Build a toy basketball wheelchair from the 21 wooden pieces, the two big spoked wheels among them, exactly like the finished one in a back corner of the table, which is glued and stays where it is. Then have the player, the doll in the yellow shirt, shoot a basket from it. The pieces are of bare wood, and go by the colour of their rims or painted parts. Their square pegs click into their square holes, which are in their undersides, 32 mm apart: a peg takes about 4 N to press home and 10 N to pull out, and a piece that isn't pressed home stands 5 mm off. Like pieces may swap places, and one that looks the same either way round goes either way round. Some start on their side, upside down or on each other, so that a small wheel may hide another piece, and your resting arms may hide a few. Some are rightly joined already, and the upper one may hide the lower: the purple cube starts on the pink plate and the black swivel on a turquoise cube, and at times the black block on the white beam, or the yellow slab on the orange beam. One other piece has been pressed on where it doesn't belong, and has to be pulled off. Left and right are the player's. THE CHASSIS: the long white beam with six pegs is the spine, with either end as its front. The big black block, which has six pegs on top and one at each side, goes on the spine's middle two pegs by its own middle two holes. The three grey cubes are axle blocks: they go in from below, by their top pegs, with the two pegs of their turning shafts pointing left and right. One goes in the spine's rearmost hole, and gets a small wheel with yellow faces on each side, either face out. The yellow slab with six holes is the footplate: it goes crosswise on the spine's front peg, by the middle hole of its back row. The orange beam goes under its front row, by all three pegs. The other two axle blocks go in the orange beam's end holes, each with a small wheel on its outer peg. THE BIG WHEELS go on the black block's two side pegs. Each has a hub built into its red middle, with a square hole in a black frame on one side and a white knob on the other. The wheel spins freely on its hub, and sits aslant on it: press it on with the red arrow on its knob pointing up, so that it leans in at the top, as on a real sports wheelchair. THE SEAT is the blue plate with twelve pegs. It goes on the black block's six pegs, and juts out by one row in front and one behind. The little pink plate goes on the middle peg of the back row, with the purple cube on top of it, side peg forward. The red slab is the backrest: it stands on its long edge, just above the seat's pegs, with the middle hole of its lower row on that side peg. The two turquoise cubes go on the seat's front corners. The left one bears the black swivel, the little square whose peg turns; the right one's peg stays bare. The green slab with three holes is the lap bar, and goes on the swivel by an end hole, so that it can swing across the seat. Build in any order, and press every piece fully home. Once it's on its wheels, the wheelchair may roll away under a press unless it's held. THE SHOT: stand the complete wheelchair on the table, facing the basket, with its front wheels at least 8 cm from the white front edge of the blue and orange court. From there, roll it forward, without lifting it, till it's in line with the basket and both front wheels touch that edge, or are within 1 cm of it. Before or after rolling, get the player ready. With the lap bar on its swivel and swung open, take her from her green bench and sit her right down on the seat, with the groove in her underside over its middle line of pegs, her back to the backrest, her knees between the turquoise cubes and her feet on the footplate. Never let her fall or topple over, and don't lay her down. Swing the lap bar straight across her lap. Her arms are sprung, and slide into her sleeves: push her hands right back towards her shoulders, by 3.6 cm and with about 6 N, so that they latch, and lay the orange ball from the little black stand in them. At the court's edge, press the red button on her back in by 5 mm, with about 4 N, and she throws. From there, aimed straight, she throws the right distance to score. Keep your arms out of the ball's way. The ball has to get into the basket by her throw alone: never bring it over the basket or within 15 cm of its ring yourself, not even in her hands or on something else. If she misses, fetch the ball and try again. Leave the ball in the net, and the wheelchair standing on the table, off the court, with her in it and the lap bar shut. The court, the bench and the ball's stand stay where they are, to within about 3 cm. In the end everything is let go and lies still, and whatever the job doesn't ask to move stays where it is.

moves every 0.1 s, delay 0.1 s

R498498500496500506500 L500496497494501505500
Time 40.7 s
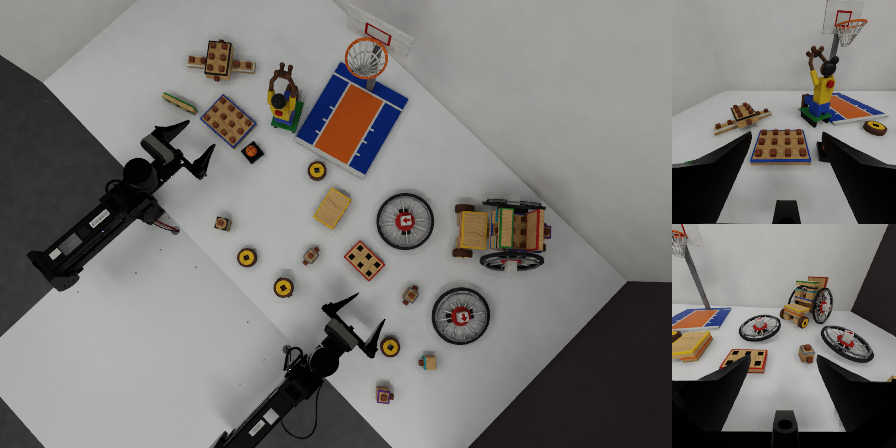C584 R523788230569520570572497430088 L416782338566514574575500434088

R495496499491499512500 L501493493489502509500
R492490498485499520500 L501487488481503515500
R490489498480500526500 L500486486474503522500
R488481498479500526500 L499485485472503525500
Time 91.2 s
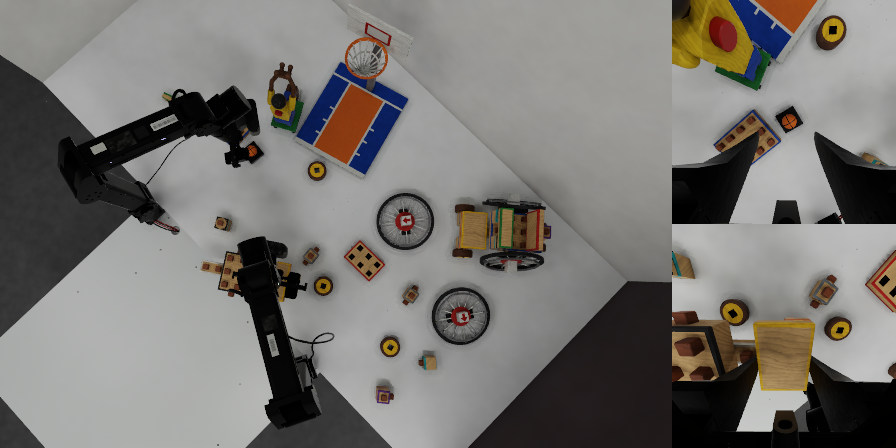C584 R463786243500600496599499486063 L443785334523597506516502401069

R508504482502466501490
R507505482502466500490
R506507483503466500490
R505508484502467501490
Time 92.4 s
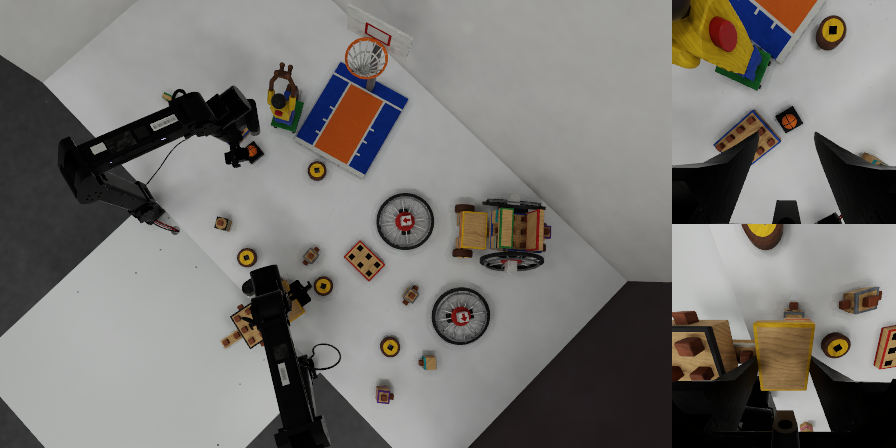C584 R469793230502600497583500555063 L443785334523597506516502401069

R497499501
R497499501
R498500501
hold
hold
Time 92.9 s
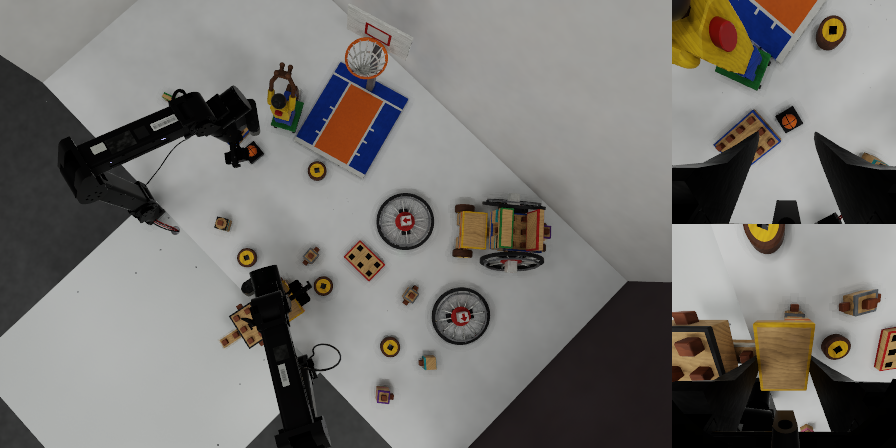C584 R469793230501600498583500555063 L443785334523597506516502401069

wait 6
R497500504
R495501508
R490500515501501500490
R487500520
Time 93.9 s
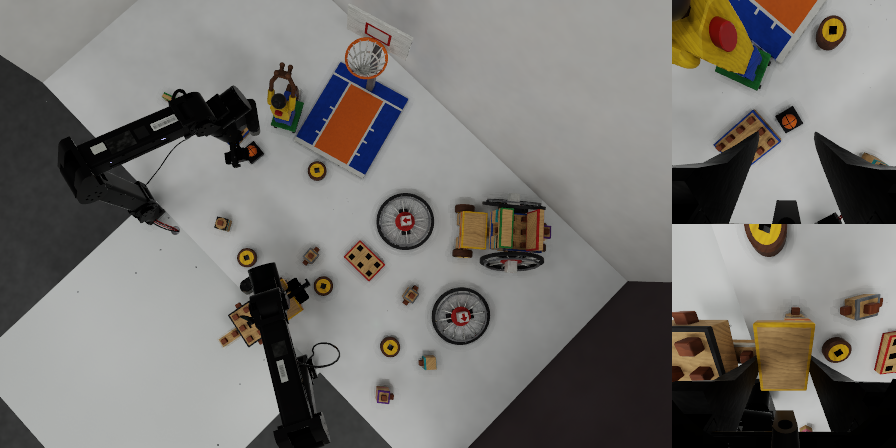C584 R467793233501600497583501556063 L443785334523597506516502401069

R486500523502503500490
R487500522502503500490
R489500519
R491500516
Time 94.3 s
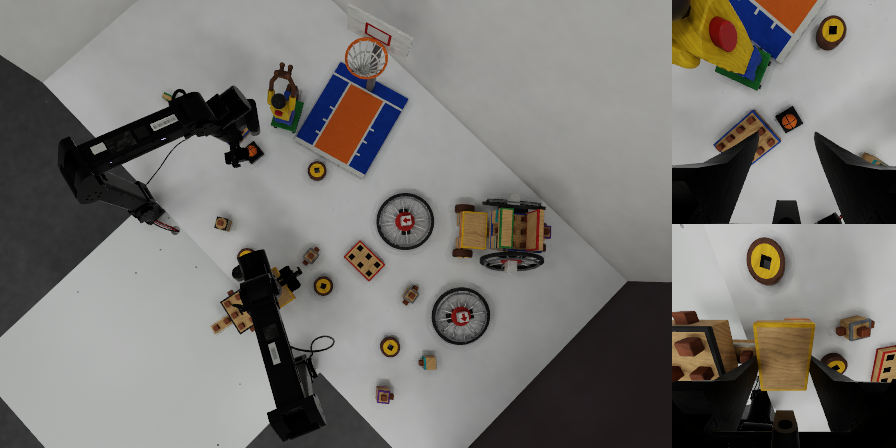C584 R462794240501600498584500555063 L443785334523597506516502401069

R494500512
R496499509
R498500505
R499501503
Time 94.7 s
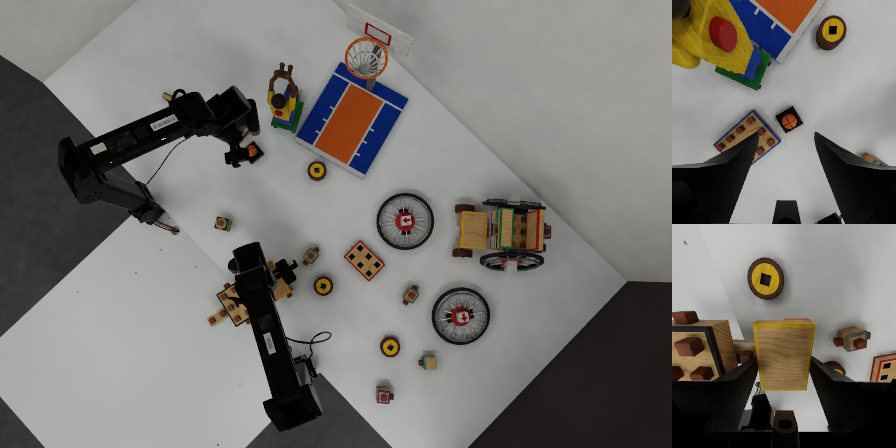C584 R460794243501600498584500555063 L443785334523597506516502401069

R500500502
hold
R500501501
hold
hold
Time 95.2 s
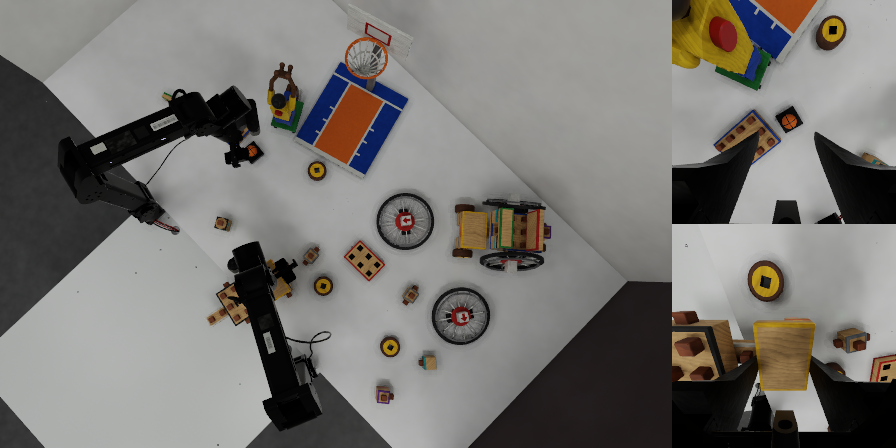C584 R460795244501600499584500554063 L443785334523597506516502401069

hold
R501501501
hold
R501501501
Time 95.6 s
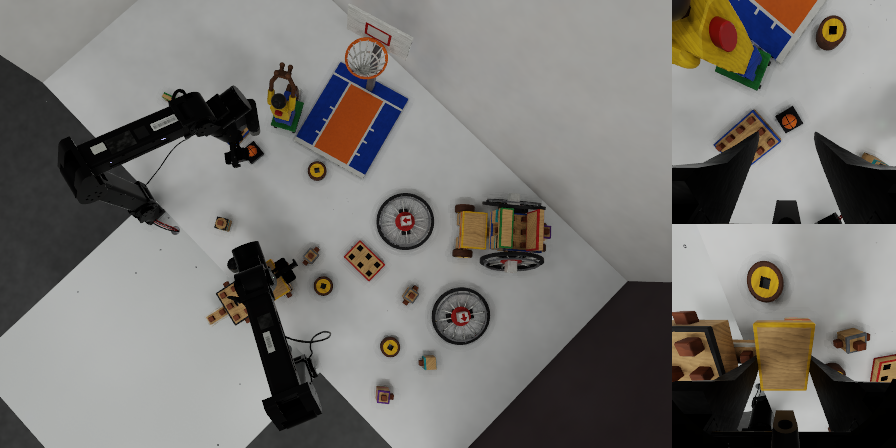C584 R460795244501600499584500554063 L443785334523597506516502401069

R501502500
R500503500
R500503500
R500503500
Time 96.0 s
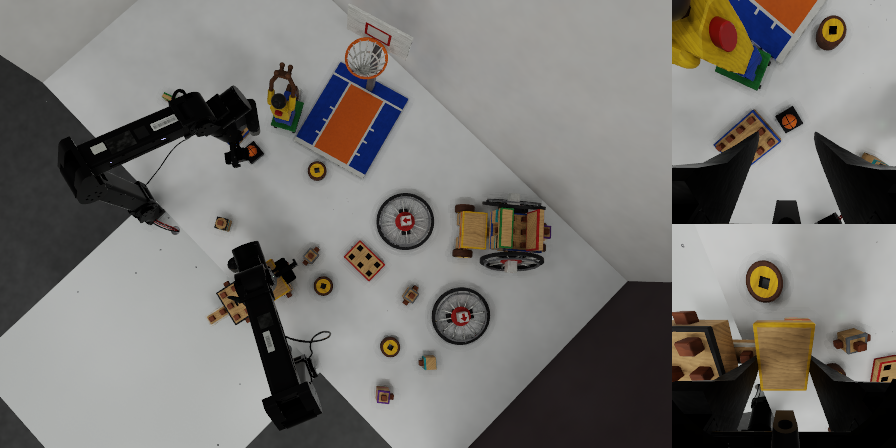C584 R460795244501600499584500554063 L443785334523597506516502401069

R500503500
R501503500
R500503500
hold
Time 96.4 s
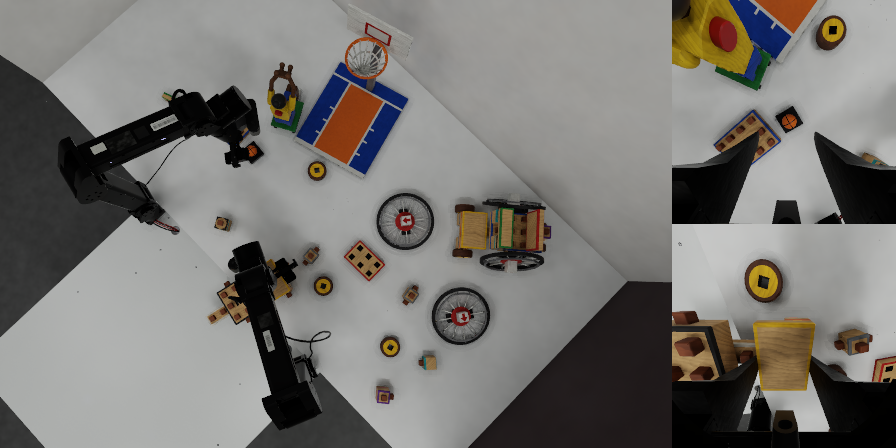C584 R460796244501600499584500554063 L443785334523597506516502401069

hold
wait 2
R501504499499501501490
R501508498
R501510497498501500490
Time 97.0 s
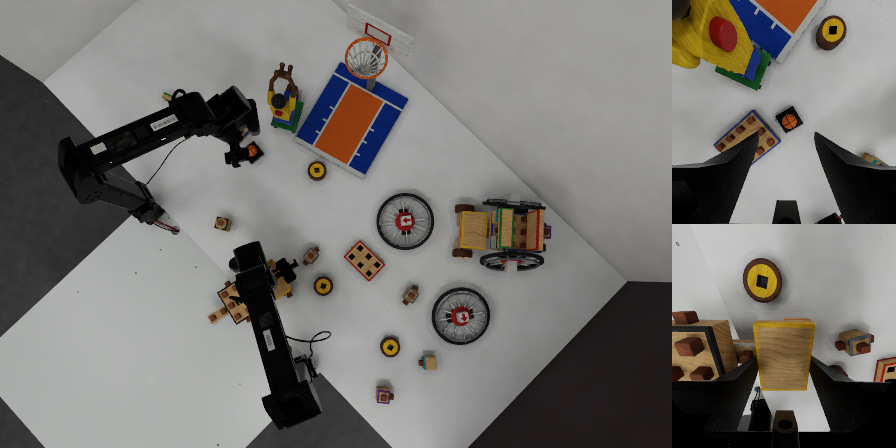C584 R460798244501600499585500553063 L443785334523597506516502401069

R501511496
R501509496497500500490
R501508496
R500507496
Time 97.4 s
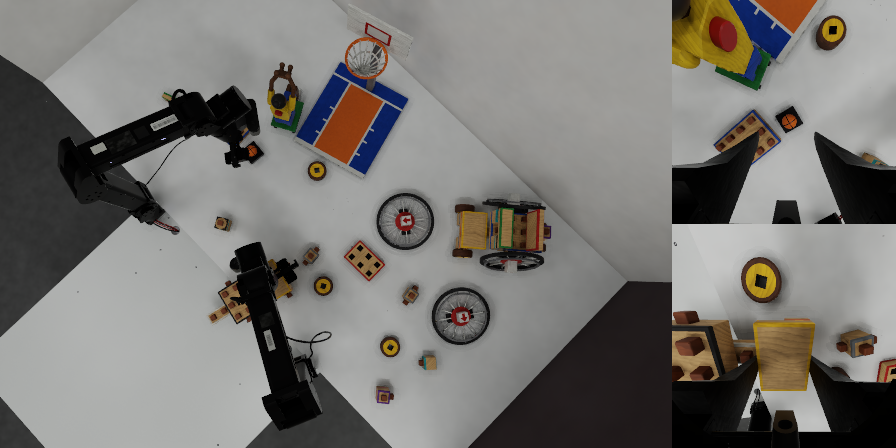C584 R460798244500600499585500553063 L443785334523597506516502401069

R500507496497500500490
R501507496
R500502498499500500490
R499497501500500501490
R500498500
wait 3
R500498500
R499497500
R499498500
hold
hold
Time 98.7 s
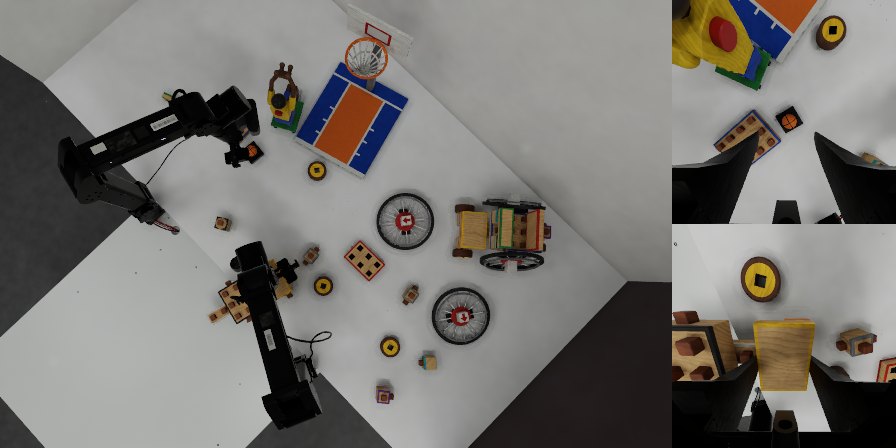C584 R460798244500600498585501553063 L443785334523597506516502401069

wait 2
R499496500
R499492500
R504486502500502500490
R509482504500504500490
R524483509500510500490
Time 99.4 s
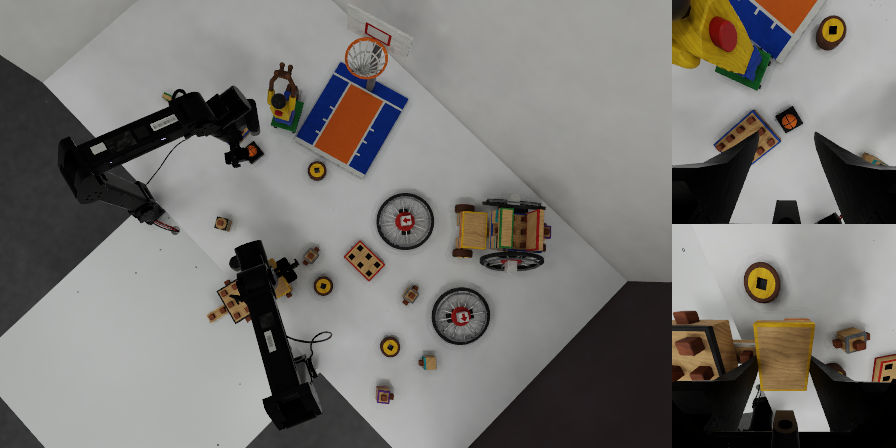C584 R461793245500600499586501551063 L443785334523597506516502401069

R536487512499515500490
R545490512499519499490
R548492511498519499490
R549492507499519500490
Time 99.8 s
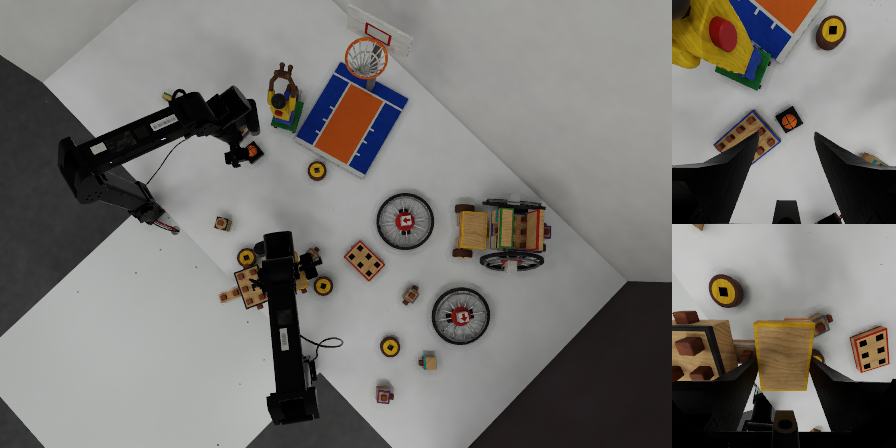C584 R477788250499600499596501528063 L443785334523597506516502401069

R550493503499519500490
R549493498499519500490
R549494495499519501490
R549497491499519501490
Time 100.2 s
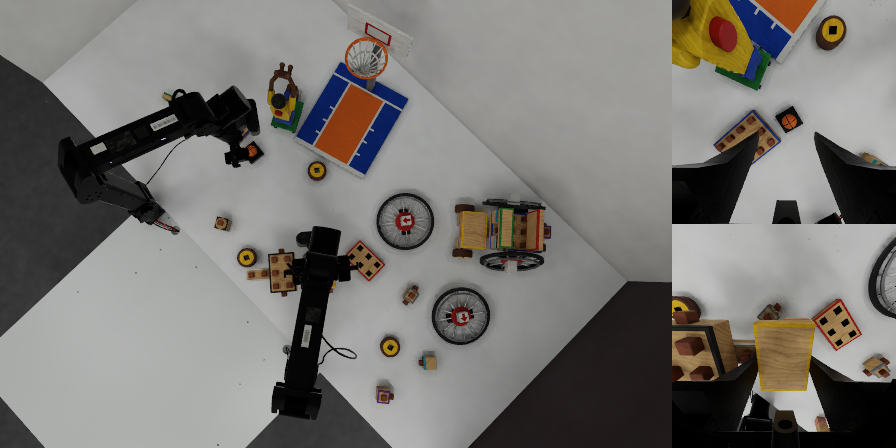C584 R497785251499600499600501501063 L443785334523597506516502401069

R549501489499519500490
R547504485499518500490
R547506482500518500490
R546506479500518500490
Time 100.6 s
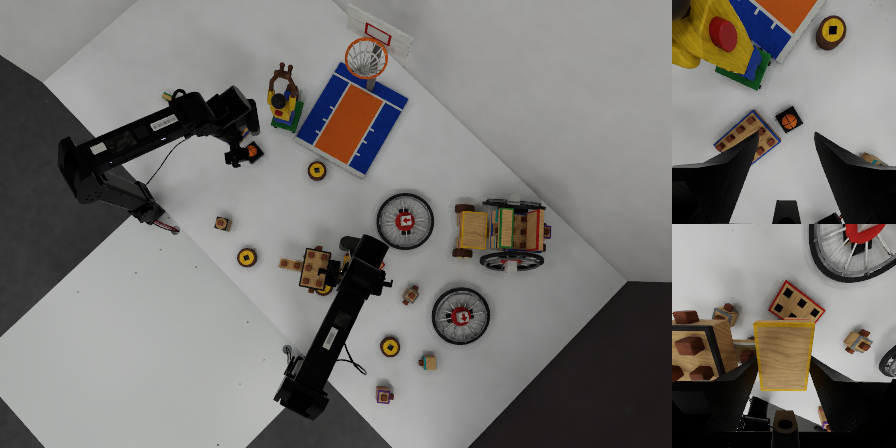C584 R516786244498600498597502475063 L443785334523597506516502401069

R545506478501518500490
R542505474501517500490
R540505471500517499490
R533507473500515499490
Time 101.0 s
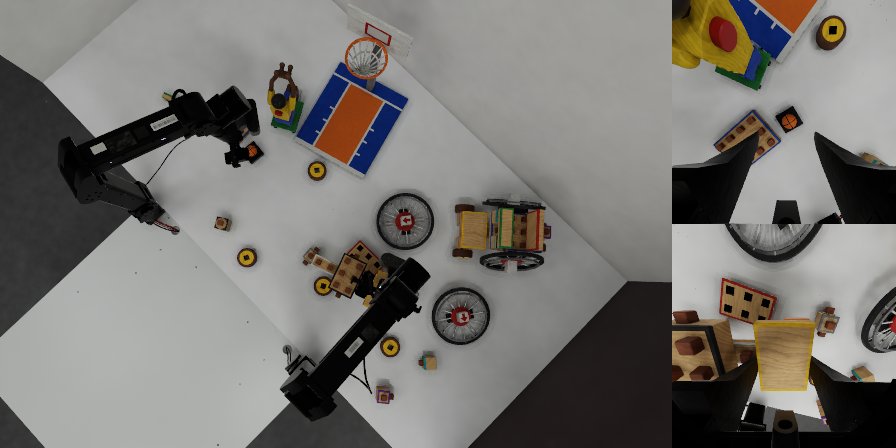C584 R531788235498600499589501454063 L443785334523597506516502401069

R528509476500513499490
R516510486500507500490
R506511493
R501508498
